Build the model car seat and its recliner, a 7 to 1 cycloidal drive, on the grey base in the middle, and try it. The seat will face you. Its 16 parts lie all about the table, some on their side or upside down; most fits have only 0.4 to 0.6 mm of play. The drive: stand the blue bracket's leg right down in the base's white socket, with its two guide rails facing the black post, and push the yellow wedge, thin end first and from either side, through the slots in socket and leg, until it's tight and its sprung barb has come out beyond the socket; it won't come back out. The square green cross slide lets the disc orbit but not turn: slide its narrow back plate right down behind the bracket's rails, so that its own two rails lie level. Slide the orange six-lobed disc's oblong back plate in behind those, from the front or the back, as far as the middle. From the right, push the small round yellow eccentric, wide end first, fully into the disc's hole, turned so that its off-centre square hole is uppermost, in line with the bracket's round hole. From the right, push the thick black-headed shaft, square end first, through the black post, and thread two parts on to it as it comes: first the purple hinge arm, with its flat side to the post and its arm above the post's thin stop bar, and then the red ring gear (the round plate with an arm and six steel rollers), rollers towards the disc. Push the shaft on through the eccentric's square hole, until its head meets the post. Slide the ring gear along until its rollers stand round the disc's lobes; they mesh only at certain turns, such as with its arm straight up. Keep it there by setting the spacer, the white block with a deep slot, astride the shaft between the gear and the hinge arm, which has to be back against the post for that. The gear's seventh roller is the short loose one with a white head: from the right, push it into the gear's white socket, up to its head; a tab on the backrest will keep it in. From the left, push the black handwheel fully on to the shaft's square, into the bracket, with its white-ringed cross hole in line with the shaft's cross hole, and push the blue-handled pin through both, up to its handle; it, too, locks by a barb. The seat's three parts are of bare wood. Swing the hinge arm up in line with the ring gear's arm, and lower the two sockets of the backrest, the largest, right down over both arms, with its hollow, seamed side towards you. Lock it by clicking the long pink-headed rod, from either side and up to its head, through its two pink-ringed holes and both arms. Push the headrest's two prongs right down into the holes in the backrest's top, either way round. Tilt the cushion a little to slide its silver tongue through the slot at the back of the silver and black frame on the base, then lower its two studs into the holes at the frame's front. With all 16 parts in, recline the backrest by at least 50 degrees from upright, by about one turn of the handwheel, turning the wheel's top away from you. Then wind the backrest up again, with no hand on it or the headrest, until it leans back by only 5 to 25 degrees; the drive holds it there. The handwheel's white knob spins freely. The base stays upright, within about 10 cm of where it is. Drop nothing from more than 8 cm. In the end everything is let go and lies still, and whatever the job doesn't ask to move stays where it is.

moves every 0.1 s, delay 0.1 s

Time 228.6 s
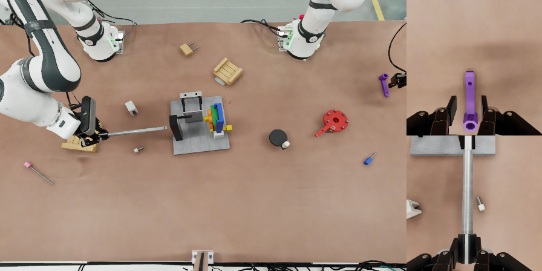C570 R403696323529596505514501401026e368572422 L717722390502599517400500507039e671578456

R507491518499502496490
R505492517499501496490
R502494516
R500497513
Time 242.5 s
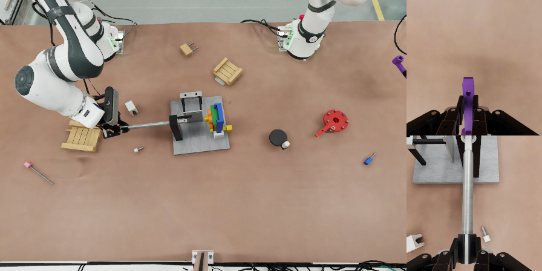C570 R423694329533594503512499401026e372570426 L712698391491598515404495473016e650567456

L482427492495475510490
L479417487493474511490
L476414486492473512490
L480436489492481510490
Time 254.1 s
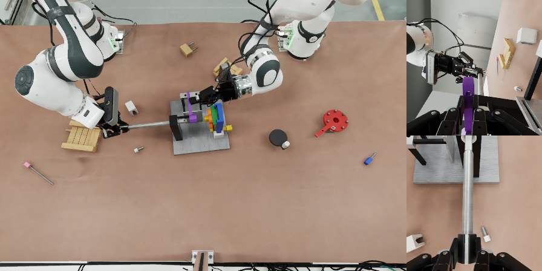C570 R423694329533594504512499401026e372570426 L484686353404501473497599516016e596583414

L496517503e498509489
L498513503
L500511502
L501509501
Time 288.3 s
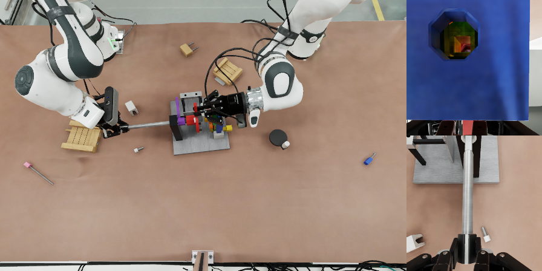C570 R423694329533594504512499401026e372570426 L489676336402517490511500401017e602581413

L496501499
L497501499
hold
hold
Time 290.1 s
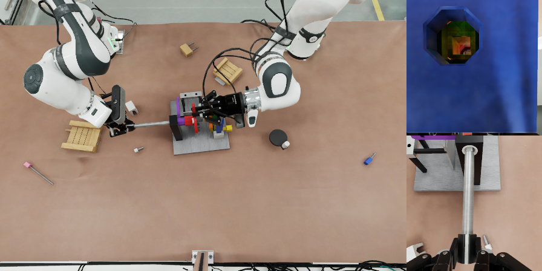C570 R429693331533594504512500401026e373571426 L488676335402516488512500401017e601581413

R519503499 L502499500
R517503499
R516502499
R514502499
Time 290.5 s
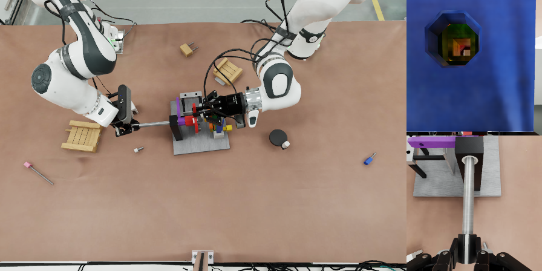C570 R433693331533594505512500401026e374571425 L488676335402516488512500401017e602581413

R514502499
R515502499
R513502499
R511502499
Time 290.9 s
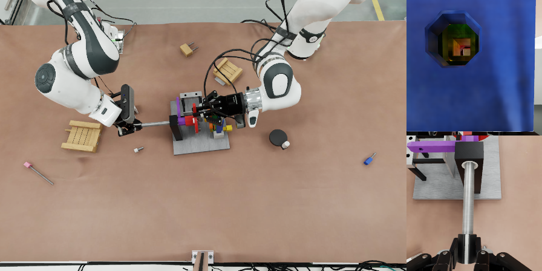C570 R436693331533594505513500401026e375571424 L488676335402516488512500401017e602581413

R509503499
R508503499
R506503499
R504502498
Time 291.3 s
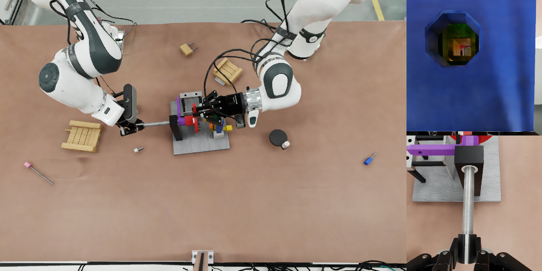C570 R438693331533594504513500401026e375572424 L488676335402516488512500401017e602581413

R501502498
R499501498
R499501498
R499501498
R499501498
R499500498
R499500498
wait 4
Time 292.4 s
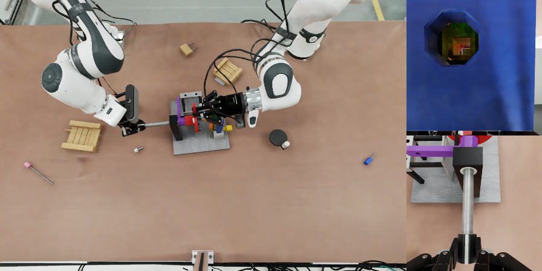C570 R438694331533594504512499401026e376572424 L488676335402515488512500401017e602581413

R500500499499500498490
R501500499499500497490
R501500500499500497490
R501500500499500497490
R502500500499500497490
R502500500499500497490
R502500500499500497490
R503500500
R503499501
R503499501
R503498501
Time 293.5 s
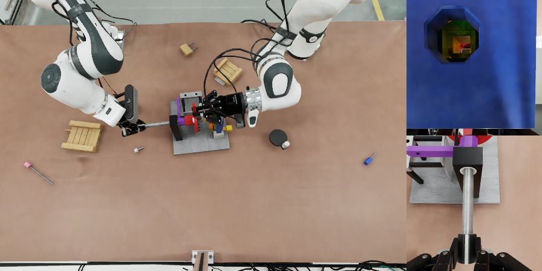C570 R438694331535594503513499401026e376572424 L488676335402515489511500401017e602581413

R503498501
R503498501
R503498501
R503498501
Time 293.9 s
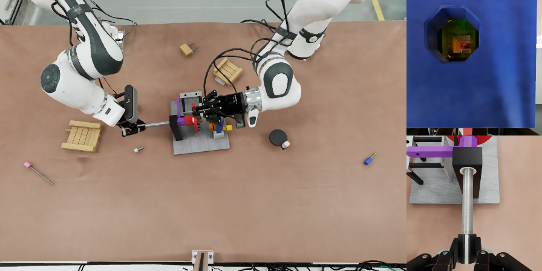C570 R438695331535594503512499401026e375572424 L488676335402515489511500401017e602581413

R503498501
R503498501
R503498501
R503498501
R503498501
R503498501
R503497501
R503497501
R503497501
R503497501
R503497501
R503497501
R503497501
R503497501
R503497501
R503497501
R503497501
R503497501
R503497501
R503497501
R503497501
R503497501
R503497501
R503497501
R503497501
R504496502
R504495502
R504495502
R504495502
R504495502
R504495502
R504495502
R504495502
R504495502
R504495502
R504495502
R504495502
R504495502
R504495502
R504495502
R504495502
R504495502
R504495502
R504495502
R505495503
R505494503
R505494503
R505494503
R505494503
R505494503
R505494503
R505494503
R505494503
R505494503
R505494503
R505494503
R505494503
R505494503
R505494503
R505494503
R505494503
R505494503
R505494503
R505494504501500499490
R506493504
R506493504
R506493504
R506493504
R506493504
R506493504
R506493504
R506493504
R506493504
R506493504
R506493504
R506493504
R506493504
R506493504
R506493504
R506493504
R506493504
R506493504
R506493505
R506492505
R507492505
R508492506
R509492506
R509492506
R510492506
R511492506
R512492506
R513492506
R514492506
R515493507
R516493507
R516493507
R516493507
R516493507
R516493507
R516493507
R516493507
R516493507
R516493507
R516493507
R516493507
R516493507
R516493507
R516493507
R516493507
R513494506
R510494505
R507495504501501500490
R507495504
R505495504
R504495504
R503495504
R503495504
R503495504
R503495504
R503495504
R503495504
R503495504
R503495504
R503495504
R503495504
R503495504
R503495504
R503495504
R503495504
R503495504
R503495504
R503495504
R504495504
R504495504
R504495504
R504495504
R504495504
R505495504
R505495504
R505495504
R505495504
R505495504
R505495504
R505495504
R505495504
R505495504
R505495504
R505495504
R505495504
R505495504
R505495504
R505495504
R505495504
R505495504
R505495504
R505495504
R505495504
R505495504
R505495504
R505495504
R505495504
R505495504
R505495504
R505495504
R505495504
R505495504
R505495504
R505495504
R505495504
R505495504
R505495505
R505494505
R505494505
R505494505
R505494505
R505494505
R505494505
R505494505
R505494505
R505494505
R505494505
R505494505
R505494505
R505494505
R505494505
R505494505
R505494505
R505494505
R505494505
R505494506
R505494507
R505494507
R505494507
R505494507
R505494507
R506494507
R506494507
R505494507
R505494507
R505494507
R505494507
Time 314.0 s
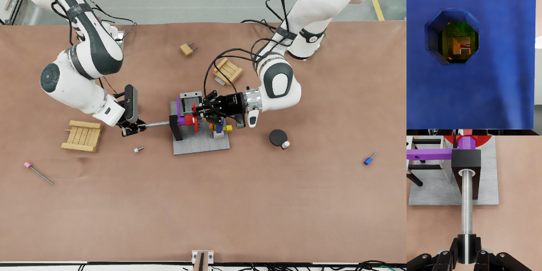C570 R439694331536593503512498401026e375572424 L488676335402516489512500401017e602581413

R505494506
R503494506
R501494505
R499495505
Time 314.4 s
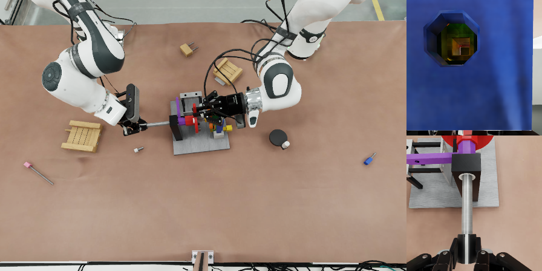C570 R441693331536593502511498401026e376572424 L488676335402516489512500401017e602581413

R498497504
R497498504 L499498501
R497498504 L499498501
R497498504 L499498501
R497498504 L499498501
R497498504 L499498501
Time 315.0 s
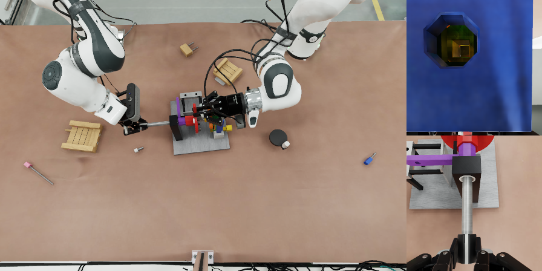C570 R441693332536593502510498401026e376572424 L488676335402516489512500401017e602581412

R497498503 L499498501
R497499503
R497499503
R497499503
R497499503
R497499503
R497499503
R497499503
R497499503
R497499503
R497500503
R496501503
R496501503
R496501503
R496501503
R496501503
R496501502
R496501502
R496501502
R497501502
R496501502
R496501502
R497501502
R497501502
R497501502
R497501502
R497501502
R497501502
R497501502
R497502502
R497503502
R498503502
R499503502
R499503502
R500503502
R501503502
R502503502
R503503502
R504503503
R505503503
R506503503
R506503503
R506503503
R506503503
R506503503
R506503503
R506503503
R506503503
R506503503
R506503503
R506503503
R506503503
R506503503
R506503503
R503502502500499499490
R500501502
R497500501500499497490
R496500501500499497490
R495500501
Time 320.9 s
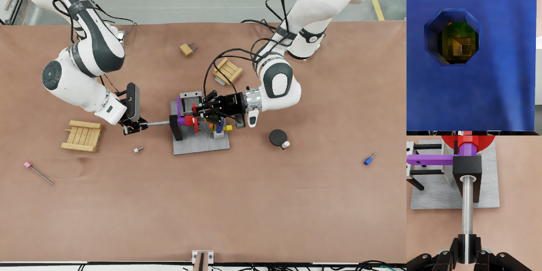C570 R441693332536593503510499401026e376571425 L488676335402516488512500401017e602581413

R494500501
R493500501
R493500501
R493500501
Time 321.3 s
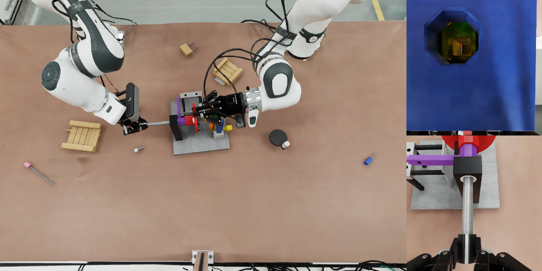C570 R441693332537593503511499401026e376571425 L488676335402516488512500401017e602581413

R493500501
R493500501
R494500501
R494500501
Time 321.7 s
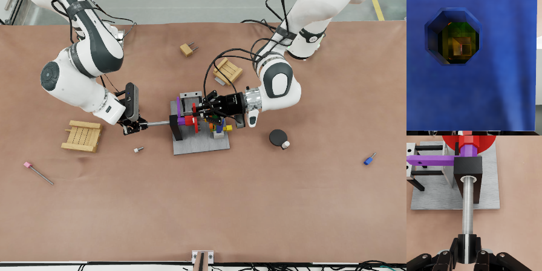C570 R441693332538593503511499401026e375571425 L488676335402516488512500401017e602581413

R494500501
R494500501
R494500501
R494500501
R494500500
R494500500
R494500500
R494500501501499499490
R494500501501498498490
R494500501
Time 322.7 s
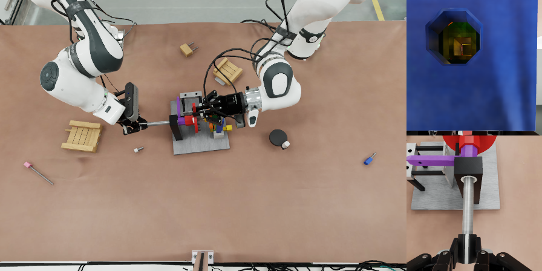C570 R441693332538592503511499401026e375571425 L488676336402516489512500401017e602581413

R495500500
R495500500
R496500500
R496500500
